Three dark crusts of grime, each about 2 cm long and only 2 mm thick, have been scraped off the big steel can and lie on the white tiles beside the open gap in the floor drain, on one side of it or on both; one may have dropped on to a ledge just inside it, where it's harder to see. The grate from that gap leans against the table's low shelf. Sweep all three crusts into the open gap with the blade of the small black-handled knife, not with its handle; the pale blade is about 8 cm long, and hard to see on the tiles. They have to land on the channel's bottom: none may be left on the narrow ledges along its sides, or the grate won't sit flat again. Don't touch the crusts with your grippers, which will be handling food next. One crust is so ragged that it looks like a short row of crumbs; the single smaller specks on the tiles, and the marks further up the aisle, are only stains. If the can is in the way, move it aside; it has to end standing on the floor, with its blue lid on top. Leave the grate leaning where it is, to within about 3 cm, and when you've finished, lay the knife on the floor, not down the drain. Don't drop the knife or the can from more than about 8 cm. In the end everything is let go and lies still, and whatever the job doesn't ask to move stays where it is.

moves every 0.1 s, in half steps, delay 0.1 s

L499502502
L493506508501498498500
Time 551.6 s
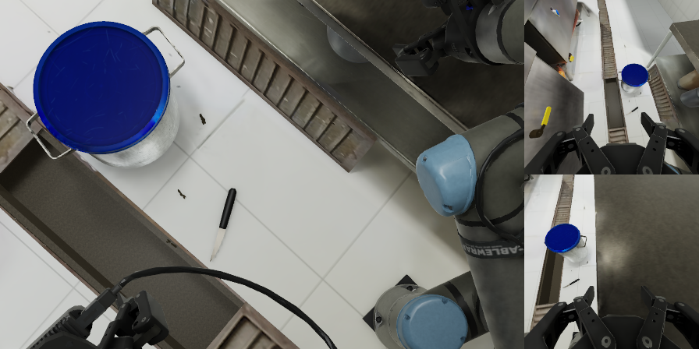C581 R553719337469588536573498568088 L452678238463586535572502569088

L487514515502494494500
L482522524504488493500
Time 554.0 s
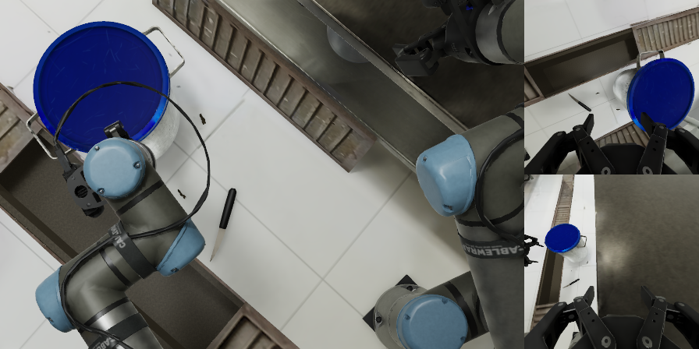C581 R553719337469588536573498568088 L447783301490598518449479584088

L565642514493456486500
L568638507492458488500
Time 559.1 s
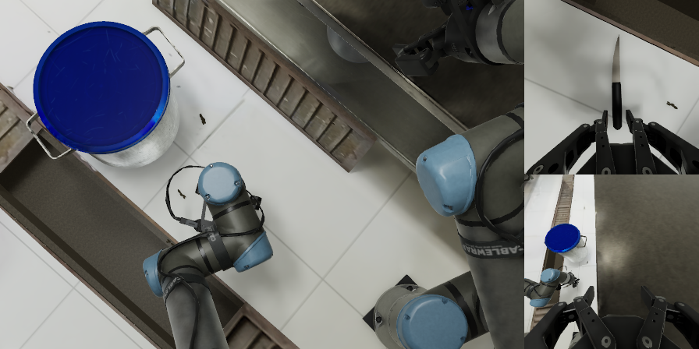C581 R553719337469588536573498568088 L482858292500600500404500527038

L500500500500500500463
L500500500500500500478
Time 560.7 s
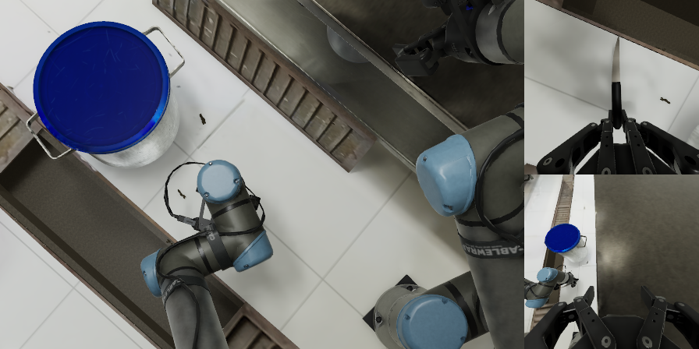C581 R553719337469588536573498568088 L482853292500600500409500542019

L499498502500612500490
L499498502500608500490
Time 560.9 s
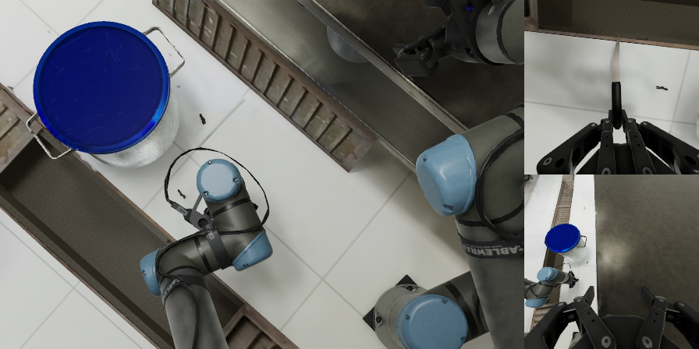C581 R553719337469588536573498568088 L481853292500600500429500570019

L500500500500590500490
L500500500500548500490
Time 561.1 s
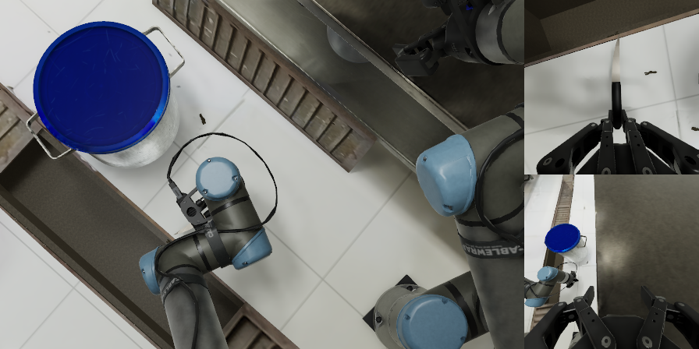C581 R553719337469588536573498568088 L481852292500600500448500585019

L502500501500520500490
hold
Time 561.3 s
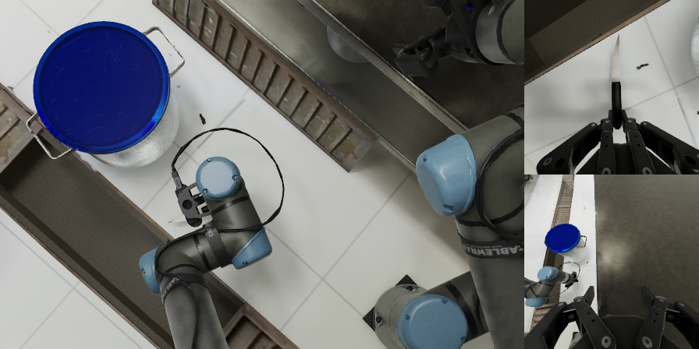C581 R553719337469588536573498568088 L481853292500600500461500592019

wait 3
L506502524507506498490
L524502582521520492490
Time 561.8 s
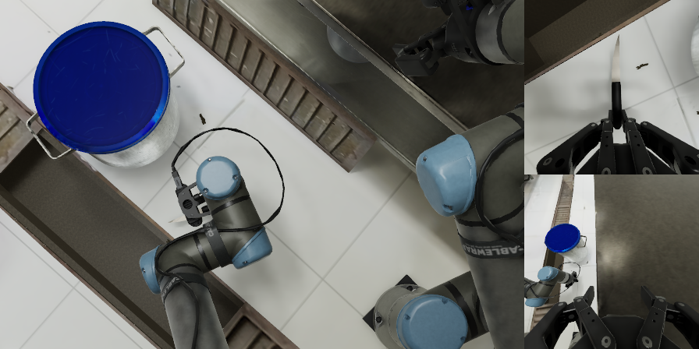C581 R553719337469588536573498568088 L482853293500600500462500592019

L547500656543542484490
L569494704557560481490
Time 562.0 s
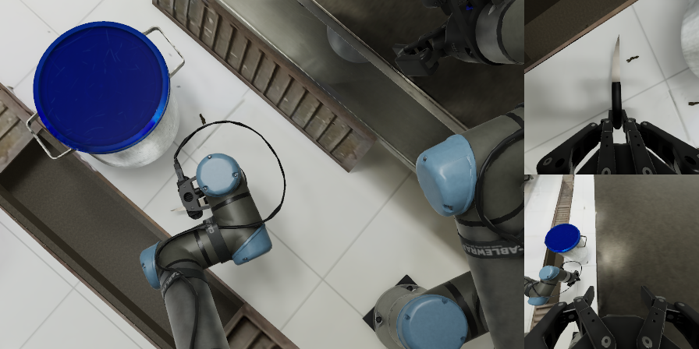C581 R553719337469588536573498568088 L484853301503600508468494595019

L580486706563566483490
L578482675557560489490
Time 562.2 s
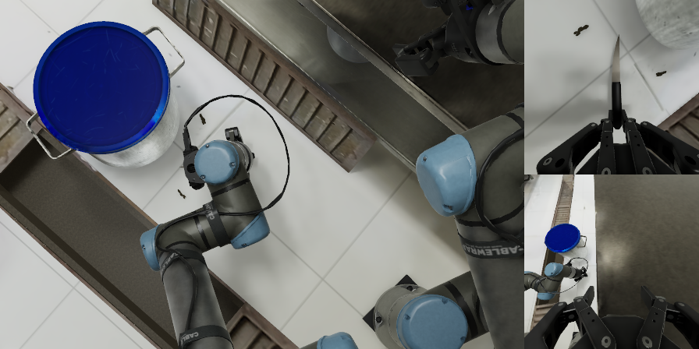C581 R553719337469588536573498568088 L490852321513596525486477596019

L557484614541540493490
L527492551520520499490
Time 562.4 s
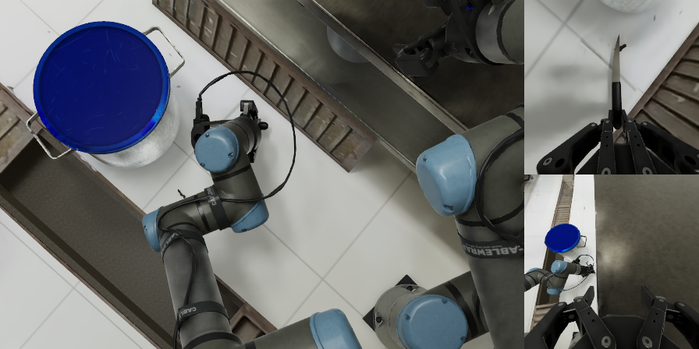C581 R553719337469588536573498568088 L499850338523588540505457590019

L507496514506504500490
hold
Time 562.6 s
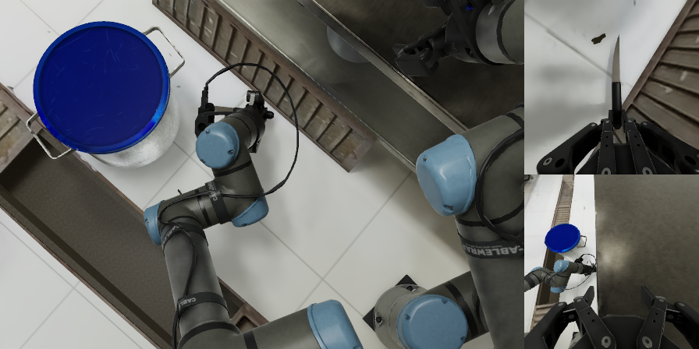C581 R553719337469588536573498568088 L499850340524588542507455589019

hold
hold
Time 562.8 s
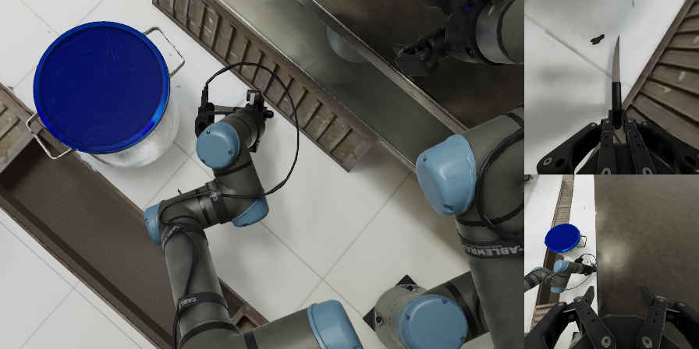C581 R553719337469588536573498568088 L499849340524587542507455589019

hold
L498508496
L497514495498502499490
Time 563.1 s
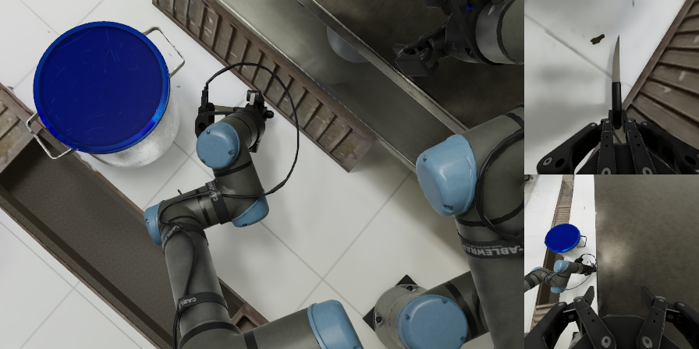C581 R553719337469588536573498568088 L500850340524587542507455589019

L494520492
L494520492498502496490
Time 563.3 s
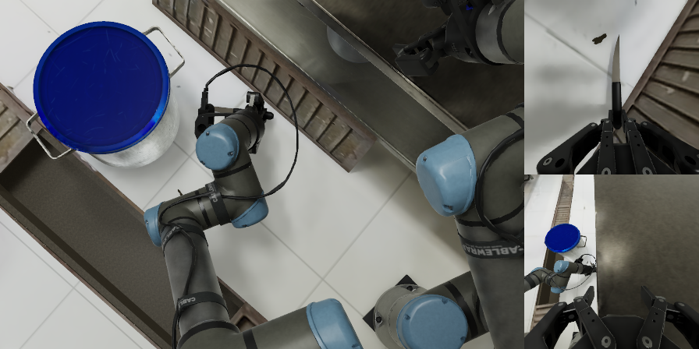C581 R553719337469588536573498568088 L499851339525587542507455589019

L491512489500488497490
L488506487500474497490
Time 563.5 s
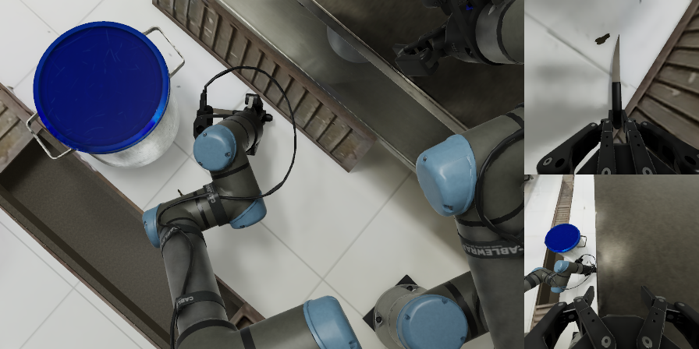C581 R553719337469588536573498568088 L499853338526587542506456589019

L484500478500470500490
L484496476501476498490
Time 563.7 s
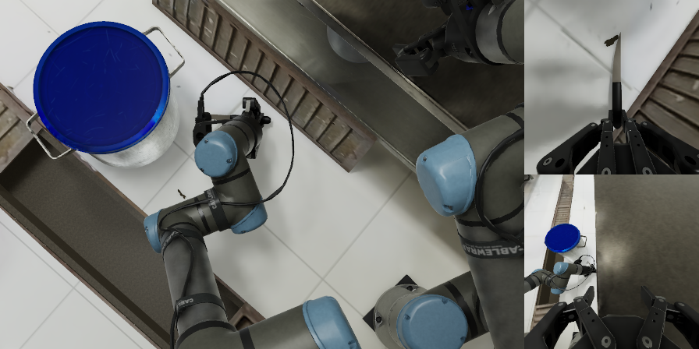C581 R553719337469588536573498568088 L497854337522587543498456590019

L489496479501486498490
L490496478500492500490
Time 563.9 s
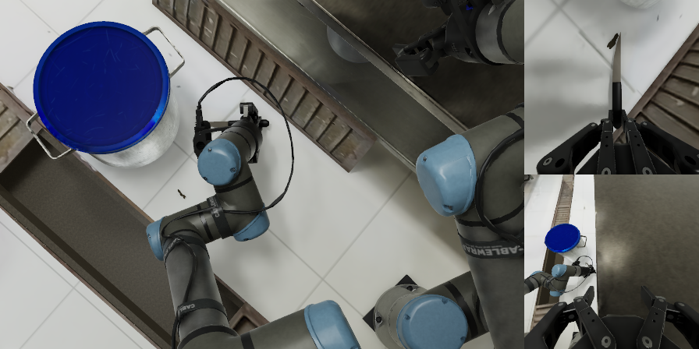C581 R553719337469588536573498568088 L496853335520587545492456589019

L491496476
L489496470
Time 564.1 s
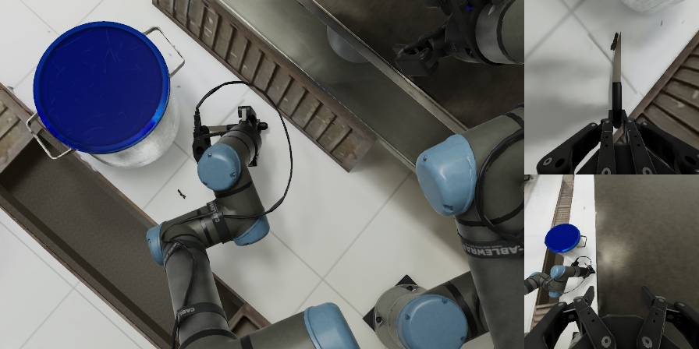C581 R553719337469588536573498568088 L496853333519587545490456589019

L490496475
L491496474501502498490
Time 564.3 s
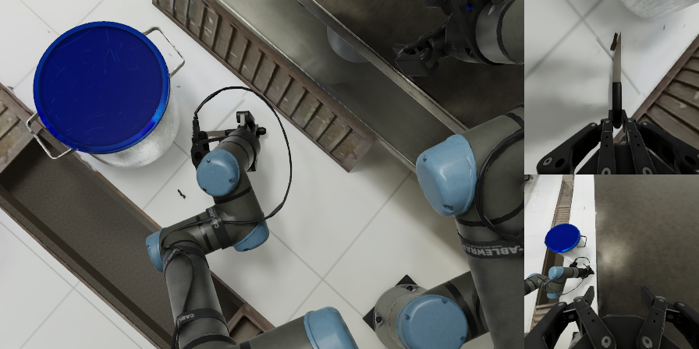C581 R553719337469588536573498568088 L495853330519587545490456589019

L490496472
L491496468
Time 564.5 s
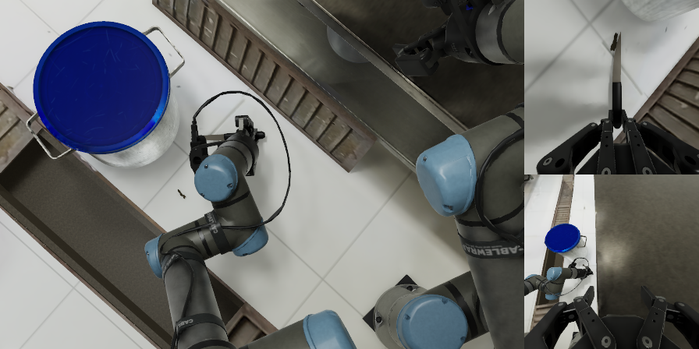C581 R553719337469588536573498568088 L494853327520587545490456589019

L491496474
L491496474
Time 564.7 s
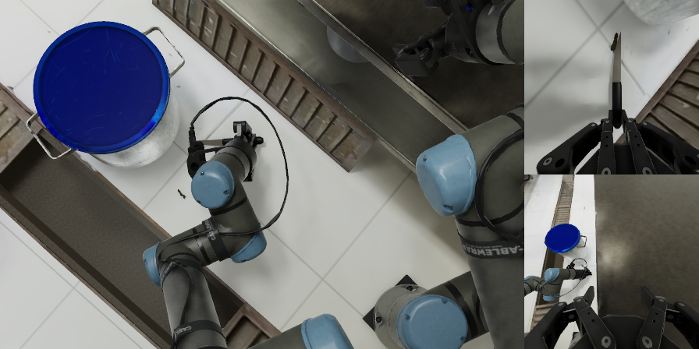C581 R553719337469588536573498568088 L493853324520587545490456589019

L490498472
L491496468
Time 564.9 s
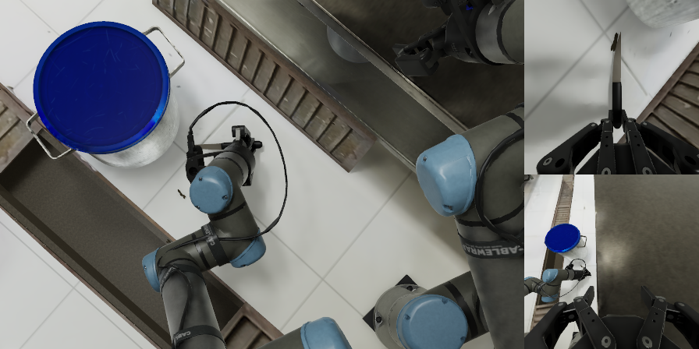C581 R553719337469588536573498568088 L493853322520587545490456589019

L491496474
L493496475
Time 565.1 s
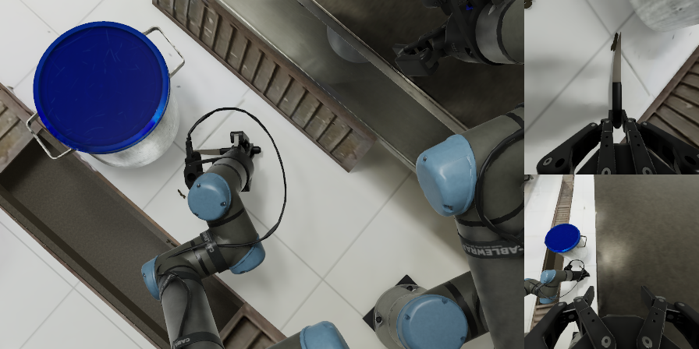C581 R553719337469588536573498568088 L492853319520587545490456589019

L491498474
L489498470501500498490
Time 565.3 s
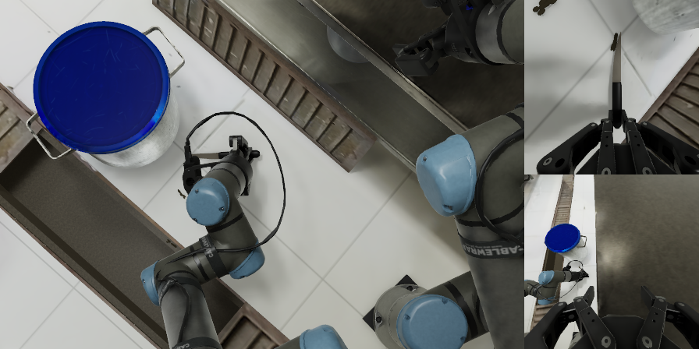C581 R553719337469588536573498568088 L491853317520587545490456589019

L491496474
L491496474
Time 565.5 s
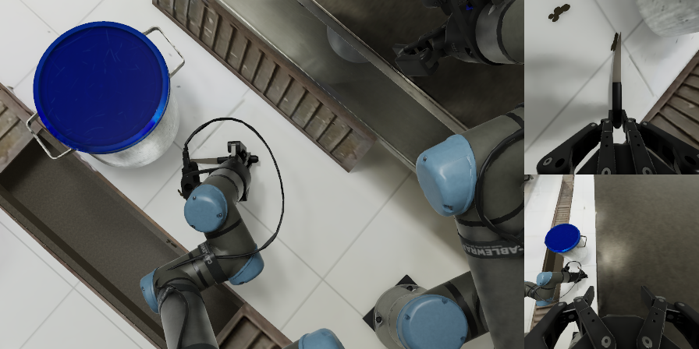C581 R553719337469588536573498568088 L490853314520587545490456589019

L492496472
L489498470
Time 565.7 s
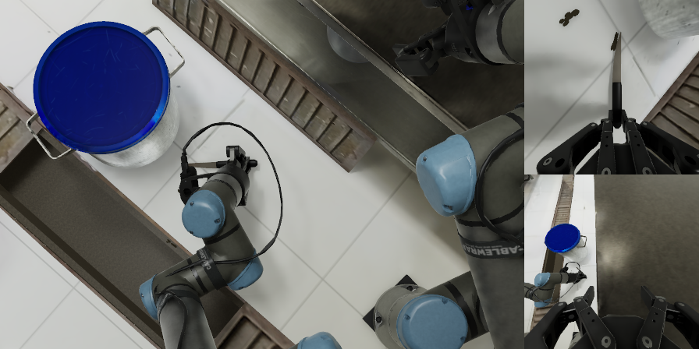C581 R553719337469588536573498568088 L490853312520587545490456589019

L491498474
L491498474
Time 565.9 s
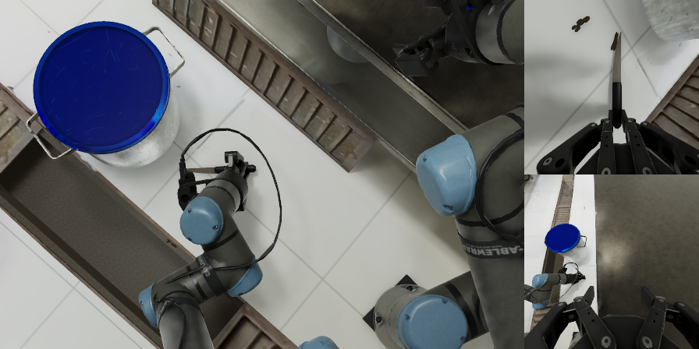C581 R553719337469588536573498568088 L489853309520587545490456589019

L492496472
L489496470501500498490
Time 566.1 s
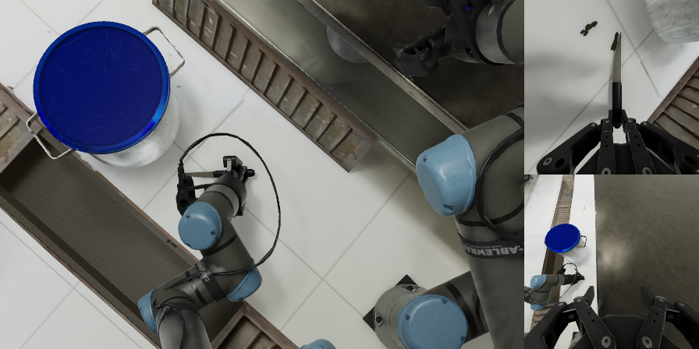C581 R553719337469588536573498568088 L488853306520587545490456589019

L491496474
L491498474
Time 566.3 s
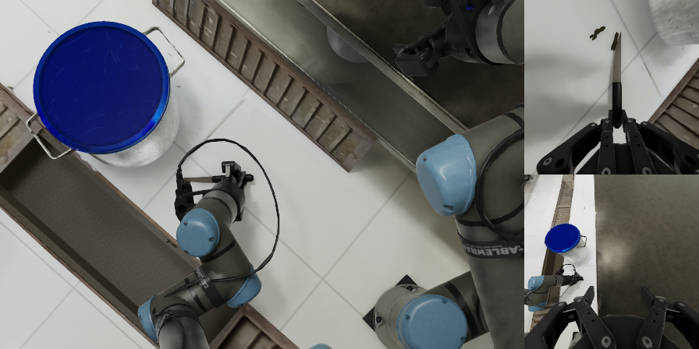C581 R553719337469588536573498568088 L488853304521586546490455589019

L492498472
L489498470
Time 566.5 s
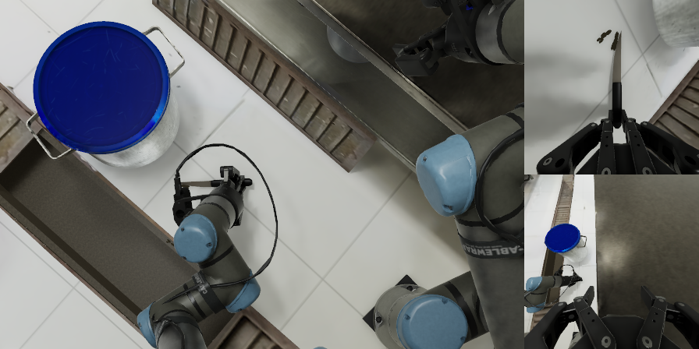C581 R553719337469588536573498568088 L487853302521586546490455589019

L491496474500502500490
L491498474500504500490
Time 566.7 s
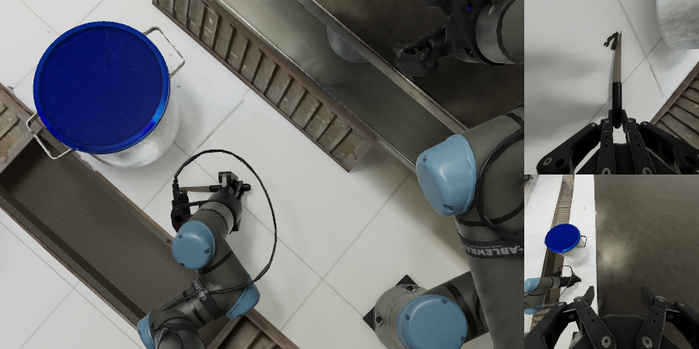C581 R553719337469588536573498568088 L486853299521586546490455589019

L492498472500506500490
L491498468500508500490
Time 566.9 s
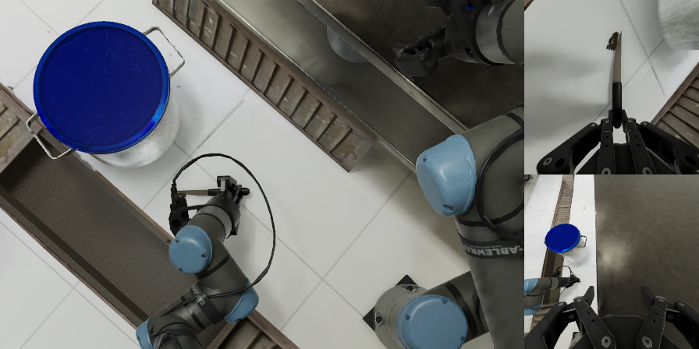C581 R553719337469588536573498568088 L486853296522586545491456589019

L492498469500508500490
L492498472501508498490
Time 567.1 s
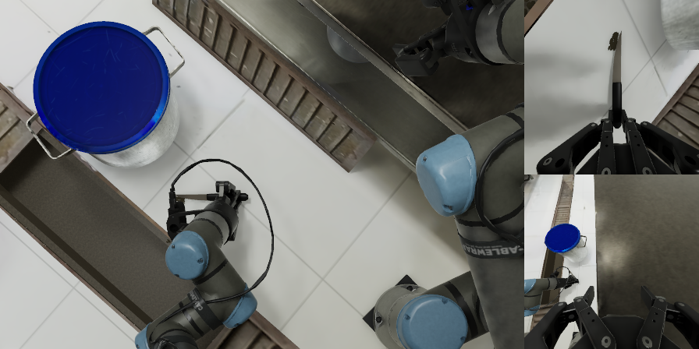C581 R553719337469588536573498568088 L485853293523586545494456589019

L494498471501508498490
L492498469500508500490
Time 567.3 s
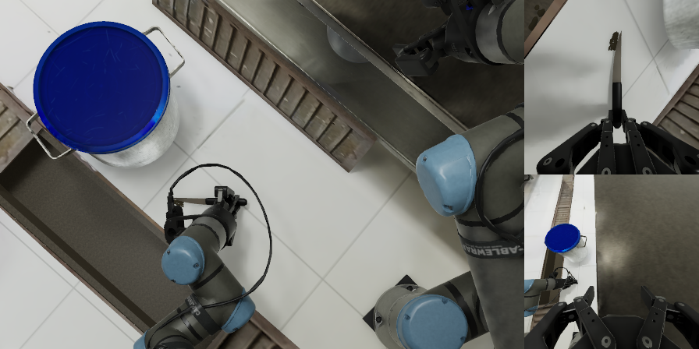C581 R553719337469588536573498568088 L484853290525586544496455589019

L491498468500510500490
L489498470500510500490
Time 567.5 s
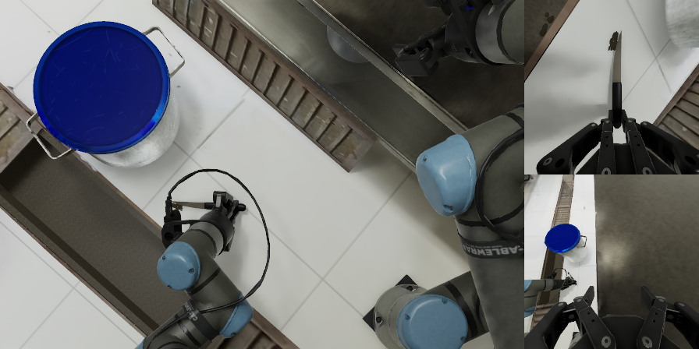C581 R553719337469588536573498568088 L484853288526586544498455589019

L491498468500510500490
L494498476500506500490
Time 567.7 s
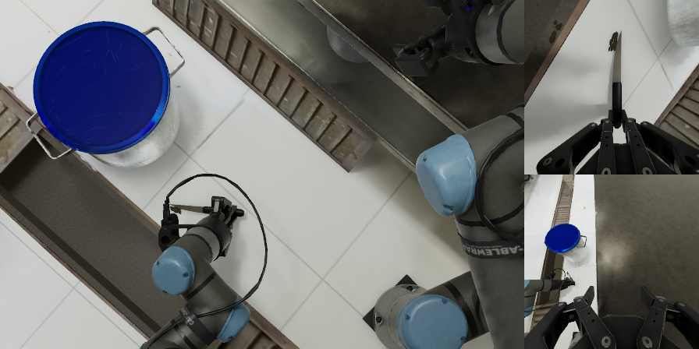C581 R553719337469588536573498568088 L483853284528586542501455590019

L493498478500508500490
L490498475500508500490
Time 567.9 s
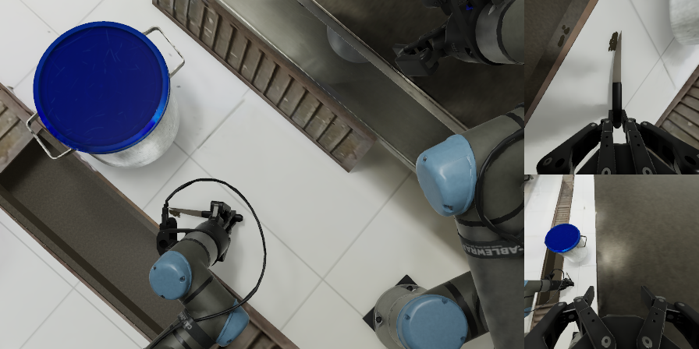C581 R553719337469588536573498568088 L482853283528586542503456590019

L487498470500510500490
L488498468500510500490
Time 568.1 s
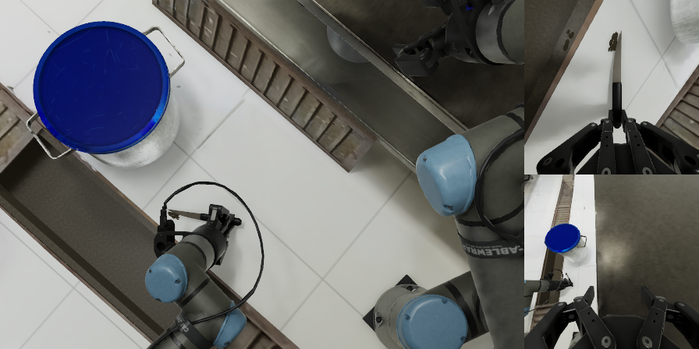C581 R553719337469588536573498568088 L481853280530586541505456589019

L488498471501510498490
L493500478500508500490
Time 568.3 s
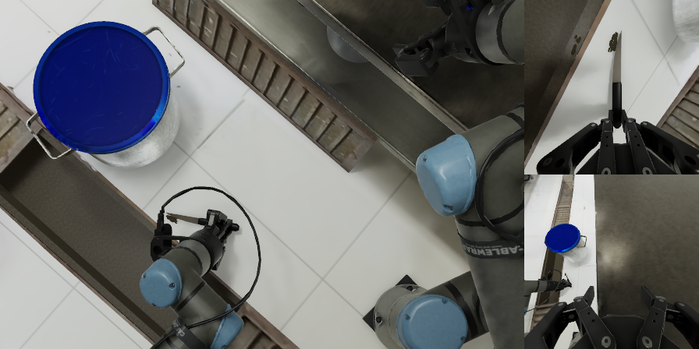C581 R553719337469588536573498568088 L480853278531586540508456589019

L490500478500508500490
L490500475500508500490
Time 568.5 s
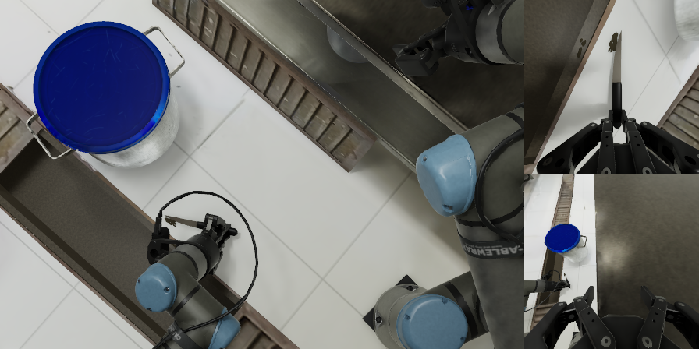C581 R553719337469588536573498568088 L479853276532586539510455589019

L484498470500510500490
L485498471500510500490
